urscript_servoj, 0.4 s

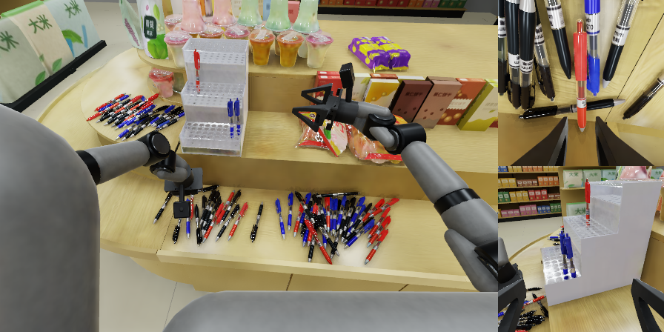R joints -16 29 -10 -95 34 6 -56, 624 -74 323, 38 93 0, 93 -38 -1, 89. L joints -43 42 -58 -75 -82 -40 -34, 534 242 64, 27 3 -96, -10 99 1, 23. Torso joints 537. Base. Camera 65 59 661, 70 0 -72, 0 -100 0
servoj([-0.2706, 0.5109, -0.1752, -1.6600, 0.5848, 0.1070, -0.9854]) # right
rq_move(3) # right
servoj([-0.7523, 0.7313, -1.0081, -1.3054, -1.4264, -0.6920, -0.5876]) # left
rq_move(189) # left
set_torso([0.537])
set_base([0.000, 0.000, 0.0000])

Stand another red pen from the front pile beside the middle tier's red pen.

servoj([-0.7520, 0.7305, -1.0030, -1.3026, -1.4301, -0.6878, -0.5845]) # left
rq_move(188) # left
set_base([0.000, 0.000, 0.0002])
